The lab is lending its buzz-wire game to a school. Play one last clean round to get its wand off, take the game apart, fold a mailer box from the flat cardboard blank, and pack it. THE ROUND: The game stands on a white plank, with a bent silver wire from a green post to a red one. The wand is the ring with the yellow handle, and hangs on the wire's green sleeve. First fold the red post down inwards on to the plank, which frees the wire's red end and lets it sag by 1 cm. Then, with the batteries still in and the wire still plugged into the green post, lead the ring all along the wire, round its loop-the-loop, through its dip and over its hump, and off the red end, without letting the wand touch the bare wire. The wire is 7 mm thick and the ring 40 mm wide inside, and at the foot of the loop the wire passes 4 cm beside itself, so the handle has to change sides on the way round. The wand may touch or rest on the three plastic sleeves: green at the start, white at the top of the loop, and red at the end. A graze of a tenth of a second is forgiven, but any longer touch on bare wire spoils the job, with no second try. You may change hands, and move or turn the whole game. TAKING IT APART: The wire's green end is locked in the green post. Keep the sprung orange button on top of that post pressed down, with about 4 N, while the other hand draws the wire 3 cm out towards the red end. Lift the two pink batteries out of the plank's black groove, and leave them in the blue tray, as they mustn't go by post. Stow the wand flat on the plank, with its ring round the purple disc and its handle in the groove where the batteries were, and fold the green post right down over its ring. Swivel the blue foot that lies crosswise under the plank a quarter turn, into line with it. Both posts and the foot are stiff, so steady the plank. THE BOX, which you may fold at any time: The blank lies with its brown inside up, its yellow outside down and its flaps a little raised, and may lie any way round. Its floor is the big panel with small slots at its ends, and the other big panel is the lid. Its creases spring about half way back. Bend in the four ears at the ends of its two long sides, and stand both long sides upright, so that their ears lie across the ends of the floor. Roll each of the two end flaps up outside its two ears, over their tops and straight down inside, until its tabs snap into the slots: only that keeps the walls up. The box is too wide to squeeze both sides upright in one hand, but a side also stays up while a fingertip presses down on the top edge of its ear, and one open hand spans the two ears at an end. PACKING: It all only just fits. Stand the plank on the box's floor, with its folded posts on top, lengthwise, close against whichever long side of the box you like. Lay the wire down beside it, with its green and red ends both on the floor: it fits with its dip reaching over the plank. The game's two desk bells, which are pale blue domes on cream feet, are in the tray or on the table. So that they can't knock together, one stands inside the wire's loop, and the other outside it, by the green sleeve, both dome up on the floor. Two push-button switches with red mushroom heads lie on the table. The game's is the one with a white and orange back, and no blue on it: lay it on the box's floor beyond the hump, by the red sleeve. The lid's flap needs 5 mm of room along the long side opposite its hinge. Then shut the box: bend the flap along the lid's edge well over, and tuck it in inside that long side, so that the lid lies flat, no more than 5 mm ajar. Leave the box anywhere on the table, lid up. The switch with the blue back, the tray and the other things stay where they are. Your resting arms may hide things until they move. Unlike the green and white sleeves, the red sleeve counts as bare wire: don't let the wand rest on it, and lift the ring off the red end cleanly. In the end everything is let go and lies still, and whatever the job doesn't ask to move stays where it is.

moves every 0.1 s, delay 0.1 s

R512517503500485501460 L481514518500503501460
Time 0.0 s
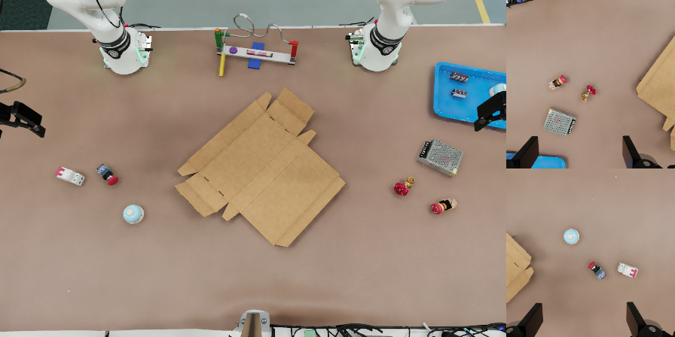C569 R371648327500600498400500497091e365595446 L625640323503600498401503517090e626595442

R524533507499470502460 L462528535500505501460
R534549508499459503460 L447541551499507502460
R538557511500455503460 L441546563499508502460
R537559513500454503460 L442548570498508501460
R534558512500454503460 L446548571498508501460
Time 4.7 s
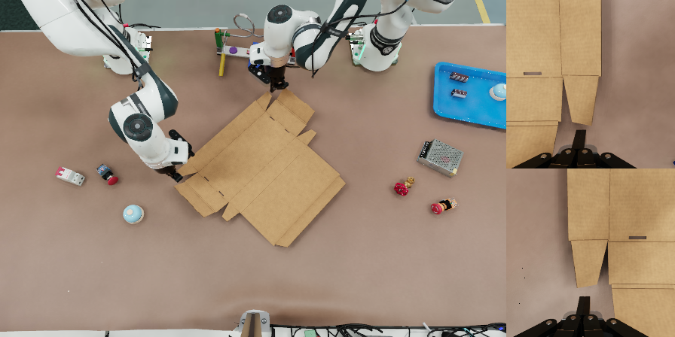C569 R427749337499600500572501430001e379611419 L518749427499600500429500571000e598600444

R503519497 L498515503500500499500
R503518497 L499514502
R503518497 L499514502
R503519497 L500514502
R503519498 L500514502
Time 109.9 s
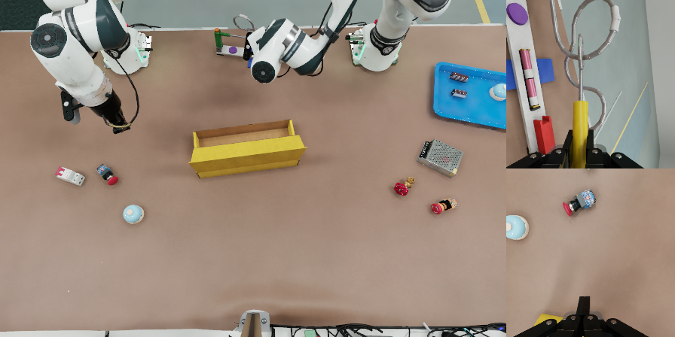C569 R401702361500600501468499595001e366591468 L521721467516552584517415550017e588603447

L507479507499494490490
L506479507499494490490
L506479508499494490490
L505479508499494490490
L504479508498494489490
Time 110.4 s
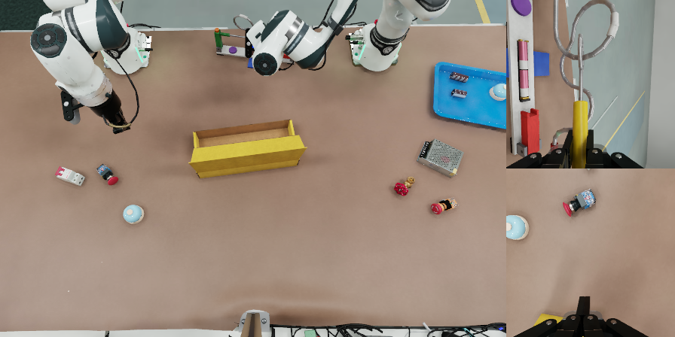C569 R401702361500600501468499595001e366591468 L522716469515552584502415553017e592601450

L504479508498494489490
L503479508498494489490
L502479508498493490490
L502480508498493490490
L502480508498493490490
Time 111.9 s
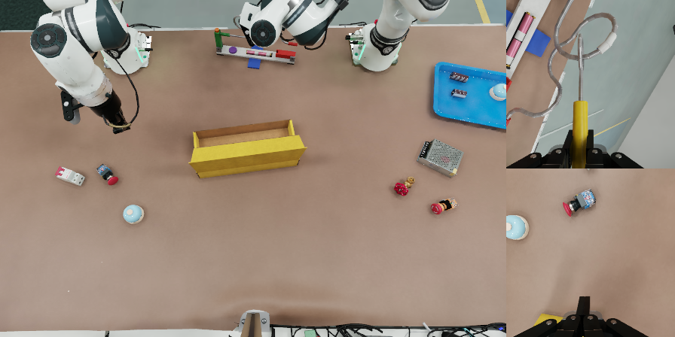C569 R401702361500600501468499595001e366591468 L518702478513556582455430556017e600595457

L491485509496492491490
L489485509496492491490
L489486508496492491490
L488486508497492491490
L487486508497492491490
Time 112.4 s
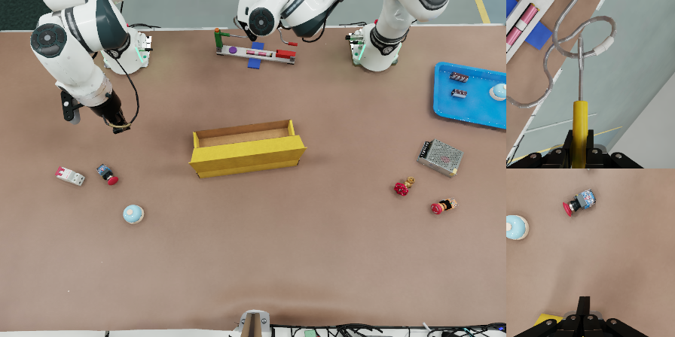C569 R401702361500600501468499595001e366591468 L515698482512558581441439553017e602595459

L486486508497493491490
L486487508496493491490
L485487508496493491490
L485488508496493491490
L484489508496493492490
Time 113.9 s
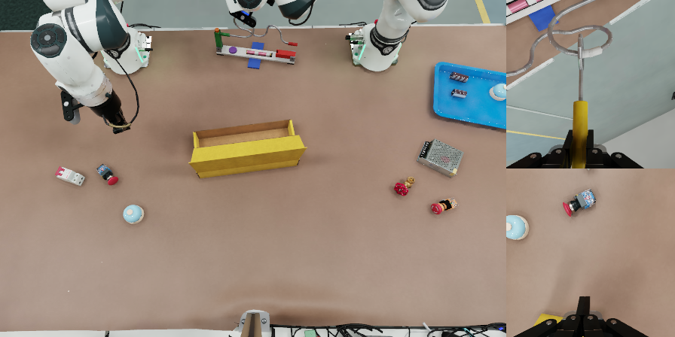C569 R401702361500600501468499595001e366591468 L504691491508562578412467535017e602594462

L483499503500497496490
L485499502498498496490
L486500502496499496490
L487499502496499496490
L489498502495499496490
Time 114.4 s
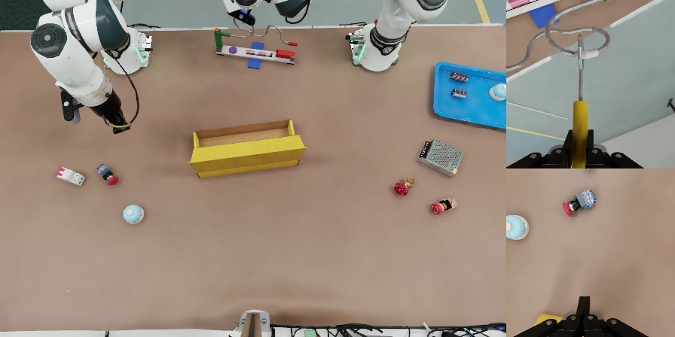C569 R401702361500600501468499595001e366591468 L501690493507563578409472531017e601595462

L492499500497500497490
L495498499
L496499497
L496499497
L496499497
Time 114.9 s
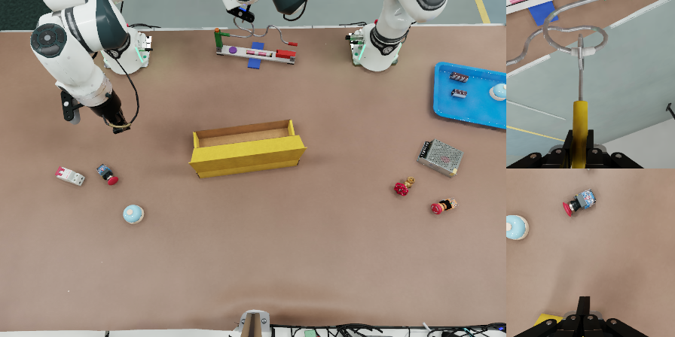C569 R401702361500600501468499595001e366591468 L500689494507563577408474530017e601595462

L496499497
L496499497
L497500497
L498502496
L500503496
L501503497
L502502498
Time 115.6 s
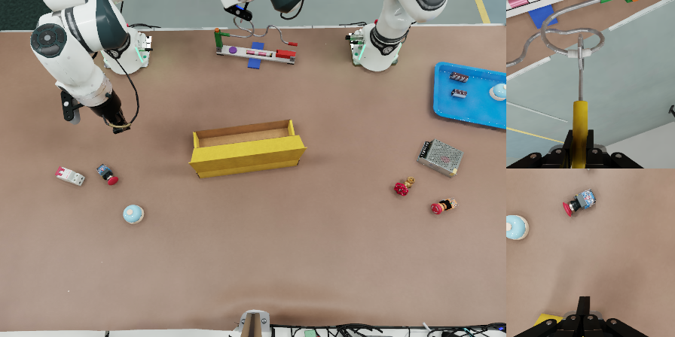C569 R401702361500600501468499595001e366591468 L499689493508565576409474531017e600595462

L502500499
L502499500
L501498500
hold
hold
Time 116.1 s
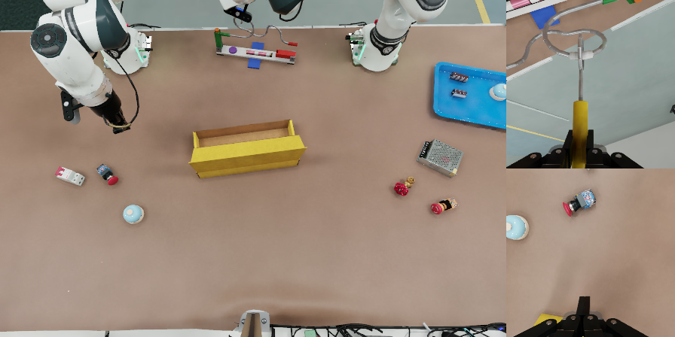C569 R401702361500600501468499595001e366591468 L499689493509564576409475532017e599595462

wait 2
L500500500
L499501500497500500490
L499500501496500500490
L499499503496499500490
L498499505495499500490
L498500506493499500490
L499501508491499501490
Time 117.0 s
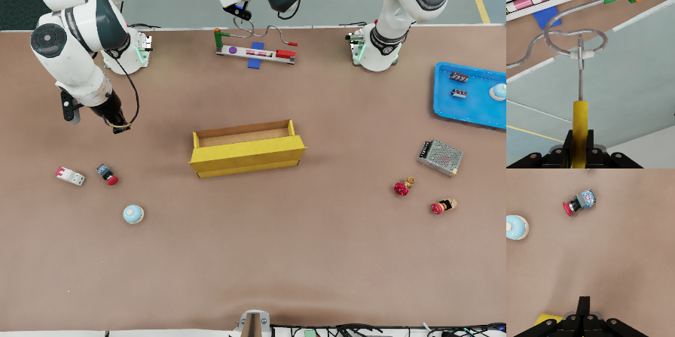C569 R401702361500600501468499595001e366591468 L499690494511567574409477534017e600595462

L500501509489499501490
L501501510488500502490
L502502510487500502490
L502503510487500502490
L503504510487500503490
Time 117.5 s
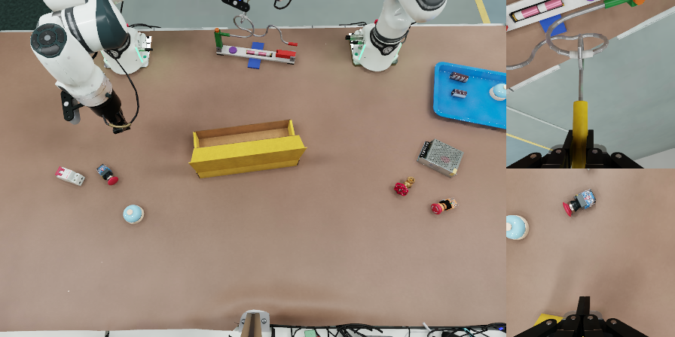C569 R401702361500600501468499595001e366591468 L499690497513576564410482539017e601594464

L503505509487499503490
L503505508488499503490
L504506508488499502490
L505506507489499502490
L505506507489498503490
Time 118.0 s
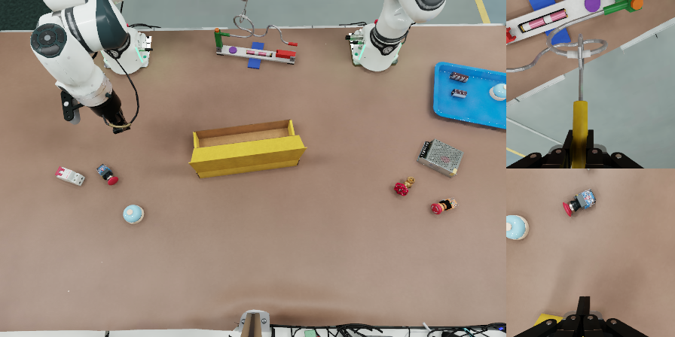C569 R401702361500600501468499595001e366591468 L499692500513584552410487543017e603594467

L504506507489498503490
L505506507489498503490
L505506507490498503490
L505506507490498503490
L505507507490498504490
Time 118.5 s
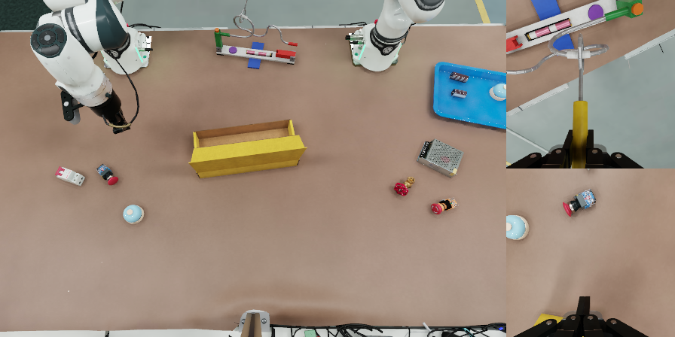C569 R401702361500600501468499595001e366591468 L499694502512590542410492544017e604593469

L505507507490499504490
L505507507490499504490
L505508507490499504490
L505508506490499504490
L505509506490499504490
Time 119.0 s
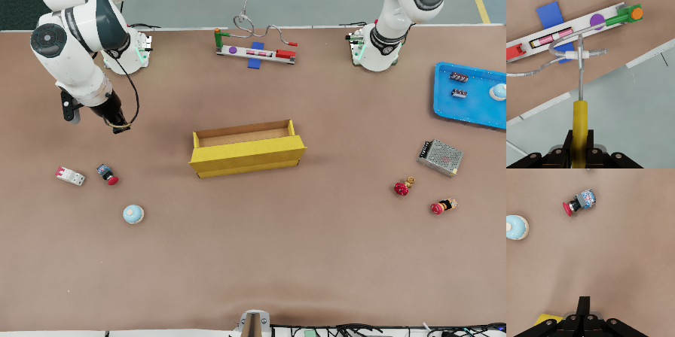C569 R401702361500600501468499595001e366591468 L499696505510595531411495545017e605593470

L505509506490499504490
L504510507490499504490
L504510507490499504490
L504510507490499504490
L504510507491499504490
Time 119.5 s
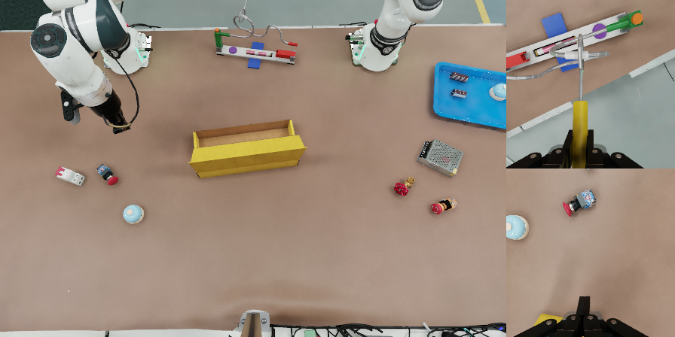C569 R401702361500600501468499595001e366591468 L499699507508598520411498545017e605593472

L503511507491499504490
L503511506491499504490
L503511506491500504490
L502512507492500504490
L502512507492500504490
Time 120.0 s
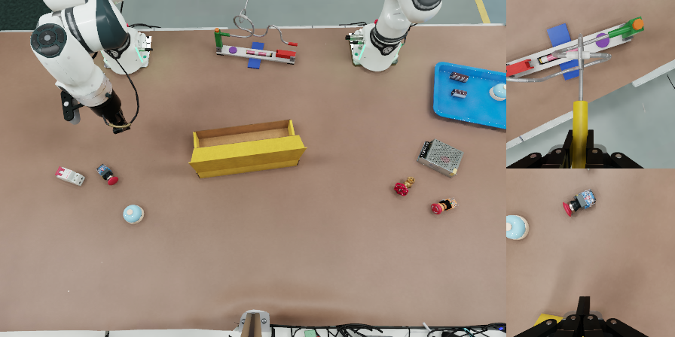C569 R401702361500600501468499595001e366591468 L500701508505600506411502546017e605593473

L502513507492500503490
L502513507492500503490
L502513508492500503490
L503513507492500503490
L504513507491500502490
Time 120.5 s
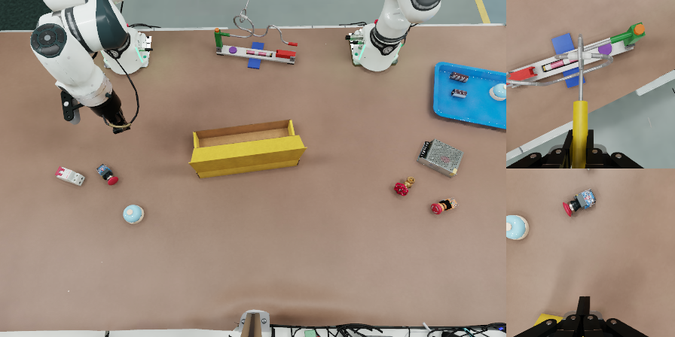C569 R401702361500600501468499595001e366591468 L501704509503600495411505545017e604593474

L504513506492500502490
L504513505492500502490
L503511504494501502490
L503510503495501501490
L503507503497500501490
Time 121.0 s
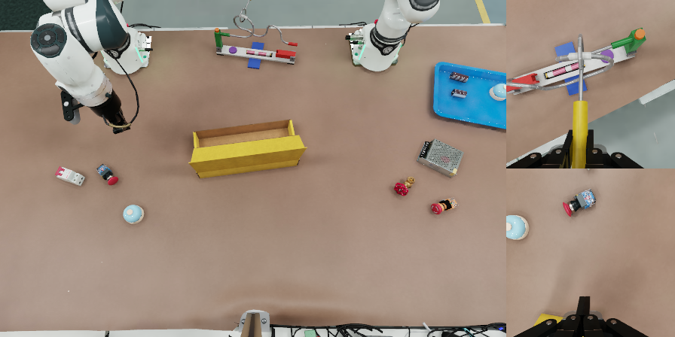C569 R401702361500600501468499595001e366591468 L501706510500599485411507545017e603594475

L503505503
L503504503
L503504503
L503504503
L503503501
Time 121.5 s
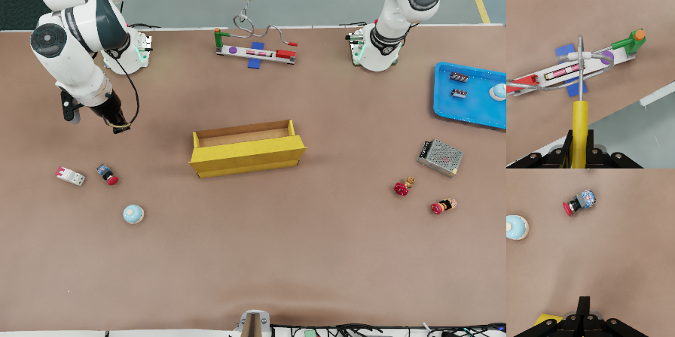C569 R401702361500600501468499595001e366591468 L501707510500599483411507545017e603594476

L501502500
hold
L499500498
hold
hold
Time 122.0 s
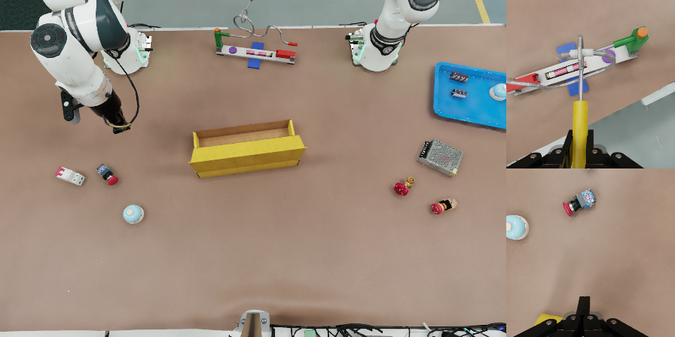C569 R401702361500600501468499595001e366591468 L502708510500599483411508544017e603594476

hold
hold
hold
hold
hold
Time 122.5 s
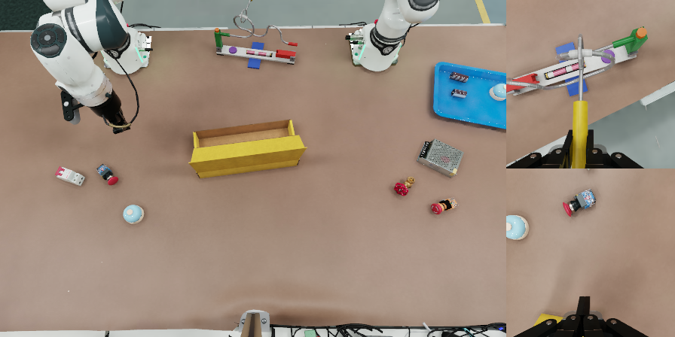C569 R401702361500600501468499595001e366591468 L502708510500599483411507545017e603594476

L500501500
L500502501499501501490
L501503501497501500490
L502504501496501500490
L502505502495500500490
L502506502495500500490
L502507502493500500490
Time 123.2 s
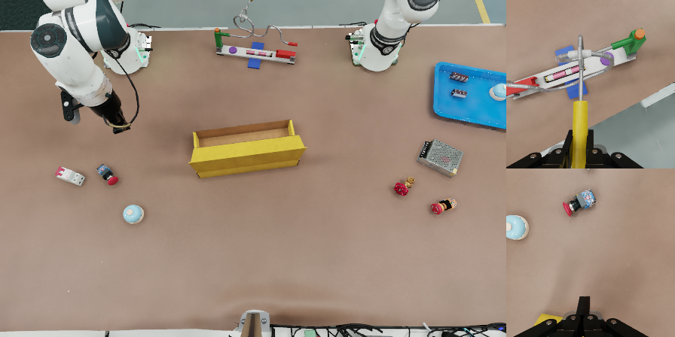C569 R401702361500600501468499595001e366591468 L502709511497598479412507546017e602594476

L502508502492500500490
L502509502492499500490
L502509502492499500490
L502508501492499500490
L501507501491500500490
